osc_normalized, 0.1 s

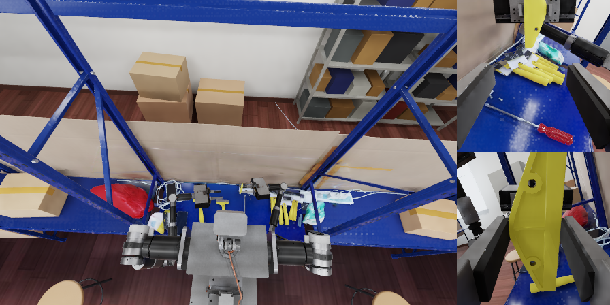R 380 -87 272, -18 97 15, 92 22 -33, 29. L 346 58 259, 18 -97 -16, -92 -22 31, 42. Camera -87 15 1464, 53 0 -85, 4 -100 2

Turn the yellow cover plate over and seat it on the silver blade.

[0.000, 0.000, 0.000, 0.000, 0.000, 0.000, 0.39, 0.073, -0.300, -0.072, 0.000, 0.003, 0.023, -0.02]
